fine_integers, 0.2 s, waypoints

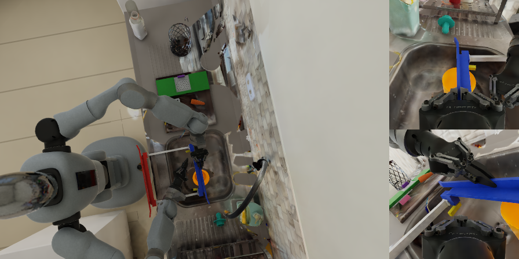R 507 -7 -16, 50 76 -41, 56 -65 -52, 0. L 570 -68 24, -6 -76 -64, -100 0 10, 7. Camera 537 16 1456, 3 9 -100, 98 -19 1
50710,-690,-1642,-20989,-4085,-9583,0,56993,-6771,2393,17163,-16409,6929,723

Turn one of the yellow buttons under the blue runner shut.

51512,461,-2303,-20968,-4229,-9619,0,56952,-6787,2383,17075,-16339,6876,0
